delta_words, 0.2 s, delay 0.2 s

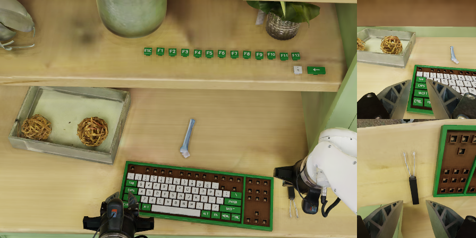R 297 1119 530, -3 96 29, -99 -6 11, 37. L -106 1095 474, 2 47 88, 100 -1 -1, 22. Camera 1196, 1 85 53, 100 -2 0

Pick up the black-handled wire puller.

R right 1 down 13 away 7 tipnear 1 ccw 4 tipright 2 close 1 L left 1 up 1 tipaway 0 close 1
